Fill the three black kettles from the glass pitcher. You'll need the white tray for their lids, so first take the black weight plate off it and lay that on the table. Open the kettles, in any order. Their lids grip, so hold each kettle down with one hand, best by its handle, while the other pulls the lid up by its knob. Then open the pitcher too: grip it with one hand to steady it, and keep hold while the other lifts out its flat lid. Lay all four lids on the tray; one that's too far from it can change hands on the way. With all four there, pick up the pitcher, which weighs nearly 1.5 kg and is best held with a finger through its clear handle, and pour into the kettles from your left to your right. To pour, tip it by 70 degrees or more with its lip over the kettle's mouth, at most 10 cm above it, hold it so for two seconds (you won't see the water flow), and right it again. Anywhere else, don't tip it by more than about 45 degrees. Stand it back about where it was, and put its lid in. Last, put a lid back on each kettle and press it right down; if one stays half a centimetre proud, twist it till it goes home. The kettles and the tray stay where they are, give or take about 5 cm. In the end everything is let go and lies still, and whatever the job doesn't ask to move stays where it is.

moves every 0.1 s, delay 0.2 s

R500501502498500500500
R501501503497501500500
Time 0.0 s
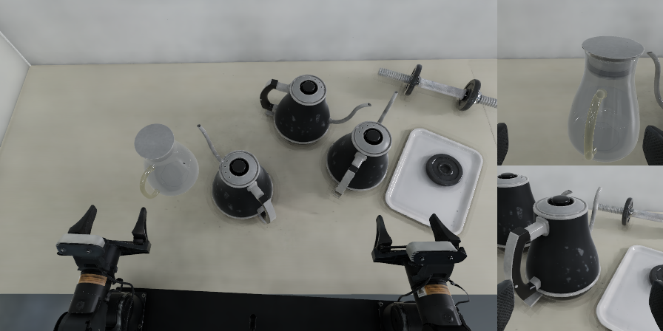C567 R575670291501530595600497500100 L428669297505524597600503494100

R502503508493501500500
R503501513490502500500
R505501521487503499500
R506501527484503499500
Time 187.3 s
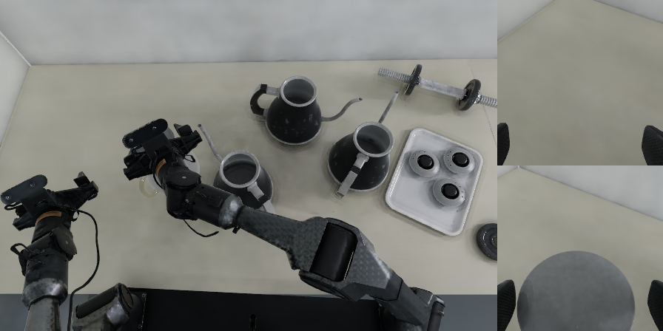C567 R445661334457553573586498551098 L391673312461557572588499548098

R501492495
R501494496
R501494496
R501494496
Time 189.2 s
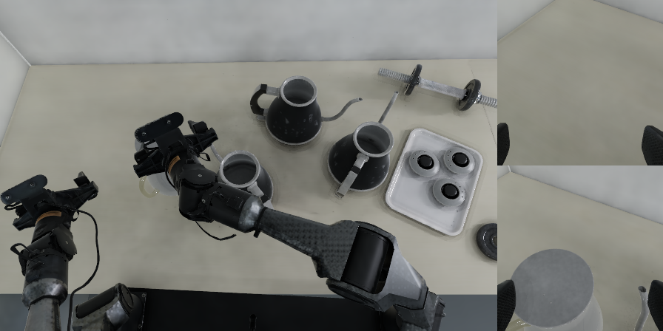C567 R458654332462556573589500546098 L391673312461557572588499548098

R546504506497507500500
R546505506497506500500
R531504505498504500500
R530503505498503500500
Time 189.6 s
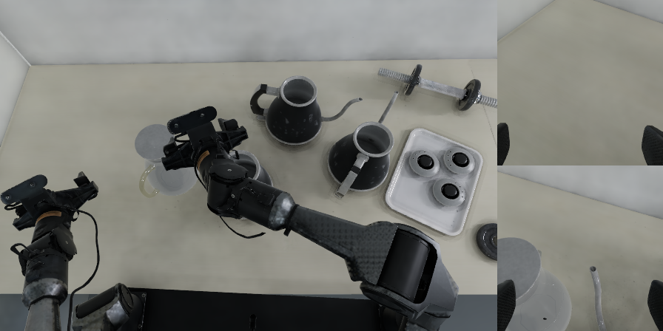C567 R473653333468559574592501539098 L391673312461557572588499548098

R534504504498504500500
R542506504497505499500
R530506503497504500500
R530506503497504500495
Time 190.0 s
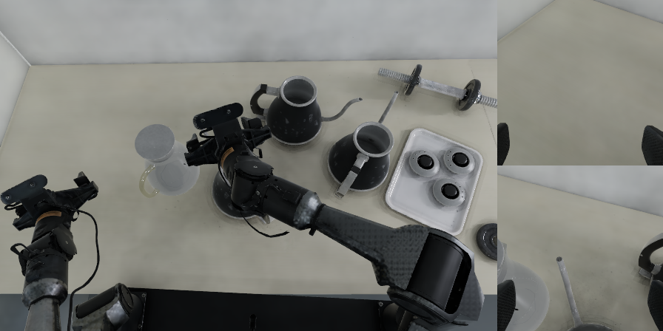C567 R485653334473561575594500534098 L391673312461557572588499548098

R534507502497504500495
R542508503497505500500
R531506502498504500500
R530506502498504499490
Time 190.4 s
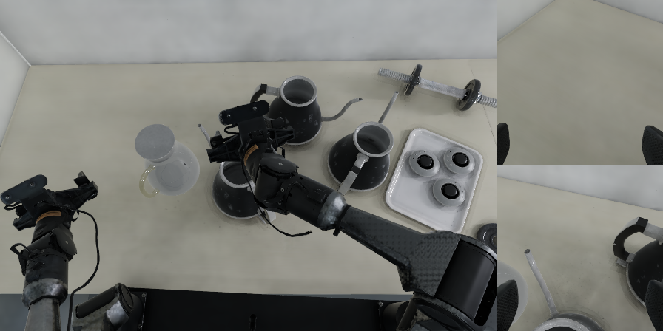C567 R497653334477563575596502528095 L391673312461557572588499548098

R534507501498504499490
R542508502497505499494
R531508502498503500500
R530507501498503500491
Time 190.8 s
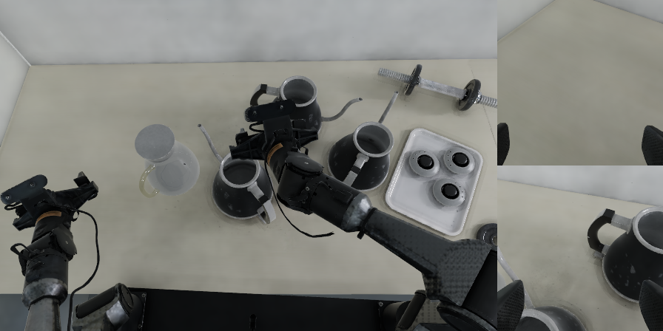C567 R510653334483564575598502522085 L391673312461557572588499548098

R533508500498504499491
R541508500497505499495
R531508501498503499500
R531508501498503499491
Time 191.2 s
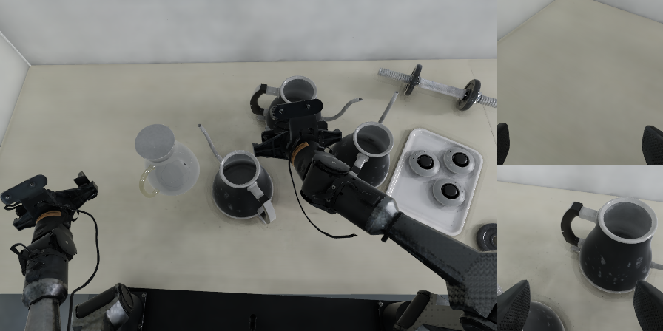C567 R520653334486565575599502517076 L391673312461557572588499548098

R534508500498504500491
R541509500498505499495
R529508500498504500500
R530508499498504499489
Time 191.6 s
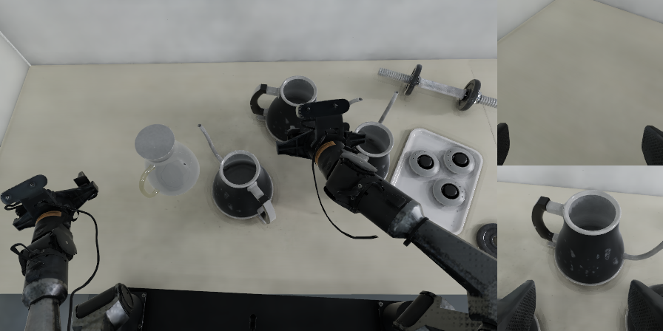C567 R532654334491566574599501511068 L391673312461557572588499548098

R533508499498504500490
R541509499498505499495
R529508499499504500500
R530508499499504499491
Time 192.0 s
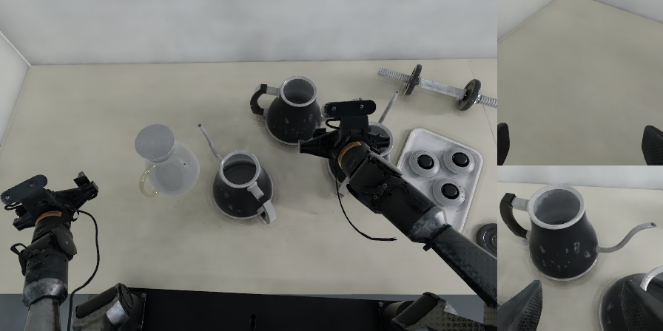C567 R543655333496568573600501505059 L391673312461557572588499548098

R534508499499505499491
R541509499499506499495
R529509499499504500500
R529509499499504500491
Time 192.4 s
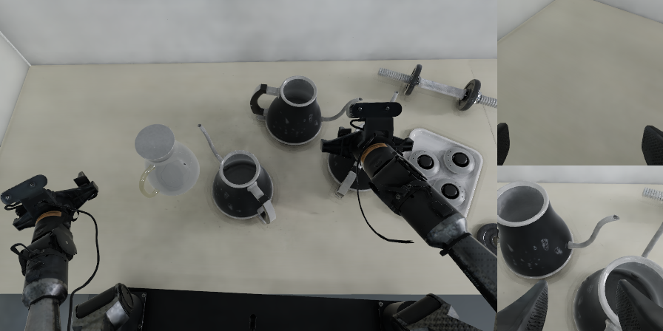C567 R556656332503568573600499497050 L391673312461557572588499548098

R533509499499505500491
R541510498499506499495
R529509498499504499500
R529511499500504499500
